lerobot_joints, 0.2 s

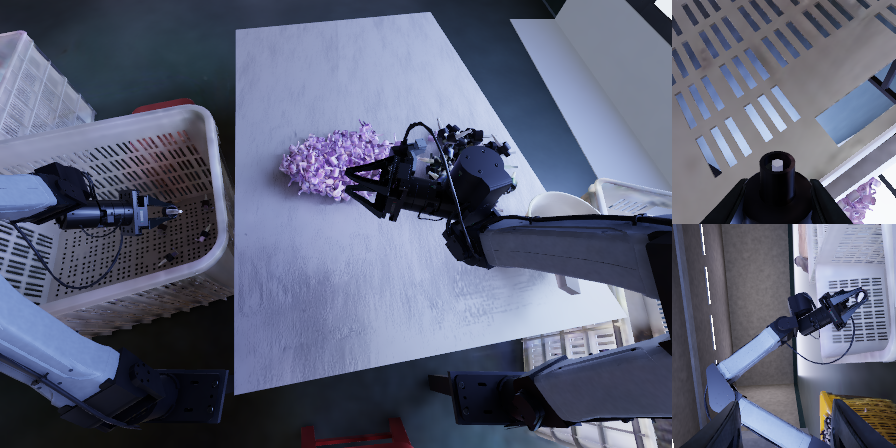R joints 23 99 39 59 -52 90, 329 -24 199, 26 97 -2, -2 -1 -100, 45. L joints 33 121 68 -28 42 -54, 384 423 -2, 46 -50 -73, 85 3 52, 29. Camera 52 4 572, 46 0 -89, 1 -100 0
{"right_j1.pos": 23.5, "right_j2.pos": 99.4, "right_j3.pos": 39.3, "right_j4.pos": 58.6, "right_j5.pos": -51.8, "right_j6.pos": 90.0, "right_grip.pos": 46, "left_j1.pos": 32.7, "left_j2.pos": 120.8, "left_j3.pos": 67.9, "left_j4.pos": -27.8, "left_j5.pos": 41.9, "left_j6.pos": -54.0, "left_grip.pos": 29}

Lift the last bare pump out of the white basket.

{"right_j1.pos": 23.5, "right_j2.pos": 99.4, "right_j3.pos": 39.3, "right_j4.pos": 58.6, "right_j5.pos": -51.8, "right_j6.pos": 90.0, "right_grip.pos": 47, "left_j1.pos": 28.1, "left_j2.pos": 109.4, "left_j3.pos": 60.5, "left_j4.pos": -28.1, "left_j5.pos": 54.0, "left_j6.pos": -50.0, "left_grip.pos": 0}
